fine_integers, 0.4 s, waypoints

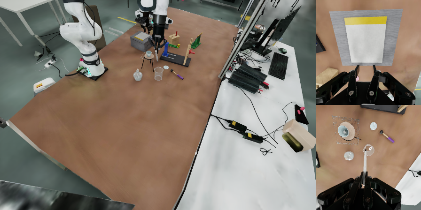R 480 -349 287, 10 -27 -96, 97 25 3, 10. L 127 126 120, 3 18 -98, -99 12 -1, 50. Camera 860 -1147 876, -22 54 -81, 89 46 7
47966,-34917,28704,17766,22755,-2292,1015,12747,12565,11954,-19879,22410,1677,4955

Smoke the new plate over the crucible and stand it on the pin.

49785,-35357,26922,17393,22534,-2824,13,12505,12307,11374,-20023,22392,1805,4972
